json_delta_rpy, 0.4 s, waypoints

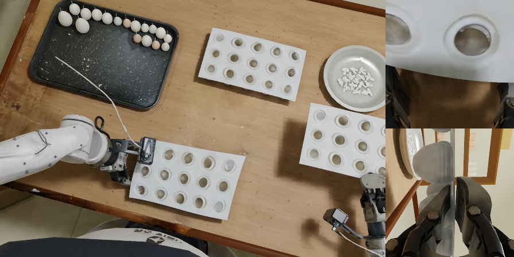R 403 -430 139, 94 35 3, -3 0 100, 3. L 292 162 14, 1 -48 -88, -98 -18 9, 101. Camera 144 -45 1119, 26 7 -96, 25 -97 0

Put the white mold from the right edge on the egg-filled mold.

{"right": {"position": {"x": 1.2, "y": -5.0, "z": 0.9}, "rotation": {"roll": 0.1, "pitch": 0.0, "yaw": -0.3}, "grip": 0.00}, "left": {"position": {"x": 2.8, "y": -66.9, "z": 3.7}, "rotation": {"roll": -2.9, "pitch": -0.3, "yaw": -0.4}, "grip": 0.79}}
